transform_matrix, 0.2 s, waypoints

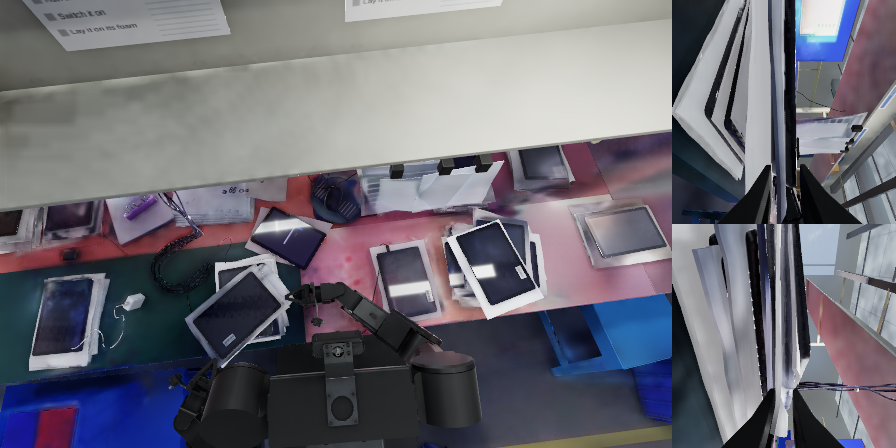R 282 153 80, -2 100 2, -1 -2 100, 12. L 99 387 90, 90 -43 -2, 2 -1 100, 19. Camera 65 -3 1262, 37 -2 -93, -8 -100 -1
right matrix: -1.000 -0.008 -0.023 0.282 -0.023 -0.017 1.000 0.153 -0.009 1.000 0.017 0.080; gripper: 0.012
left matrix: 0.431 0.016 0.902 0.099 0.903 -0.008 -0.431 0.387 0.000 1.000 -0.018 0.090; gripper: 0.019

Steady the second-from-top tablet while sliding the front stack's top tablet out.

right gripper: 0.000
left matrix: 0.438 -0.001 0.899 0.112 0.899 0.002 -0.438 0.374 -0.001 1.000 0.002 0.092; gripper: 0.018
